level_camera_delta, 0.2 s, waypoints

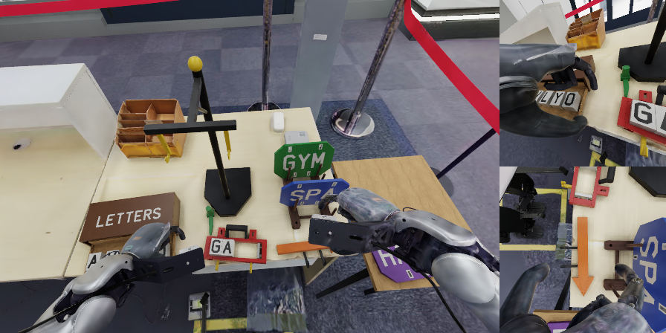R 155 468 174, -32 95 -1, -10 -2 99, 77, tips 72 59 132, 64 161 132, 38 110 68, 21 117 74, -1 120 70. L -195 571 152, 33 94 3, 6 1 -100, 50, tips 54 -87 138, 45 -157 139, 17 -115 74, -1 -124 83, -22 -128 77. Camera 638, -3 82 58, 100 3 0

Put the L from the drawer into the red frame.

R500500500500500500501t500501500i500500500 L485499498499500501502t500499500i500499500r500500500
